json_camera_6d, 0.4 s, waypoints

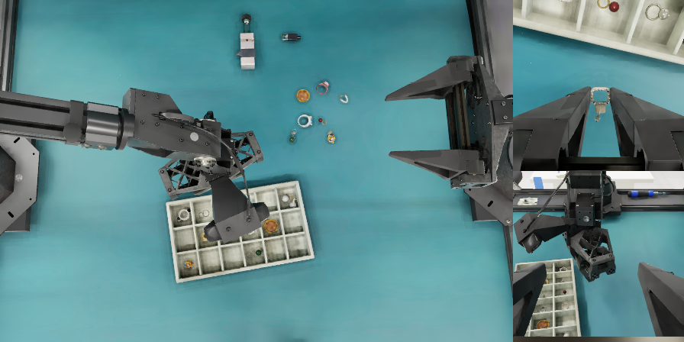R 169 -55 542, -100 3 9, -1 -98 20, 64. L -70 5 753, -3 20 98, -91 39 -11, 13. Camera 794, 0 -20 -98
{"right": {"position": [0.169, -0.055, 0.542], "rotation": [-0.090, -0.195, -0.977, -0.015, -0.980, 0.197], "gripper": 0.064}, "left": {"position": [-0.070, 0.005, 0.753], "rotation": [0.406, 0.898, -0.170, -0.913, 0.393, -0.107], "gripper": 0.013}}

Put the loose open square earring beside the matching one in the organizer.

{"right": {"position": [0.169, -0.055, 0.542], "rotation": [-0.089, -0.194, -0.977, -0.015, -0.980, 0.196], "gripper": 0.064}, "left": {"position": [-0.031, 0.043, 0.741], "rotation": [0.277, 0.943, -0.185, -0.961, 0.270, -0.065], "gripper": 0.000}}
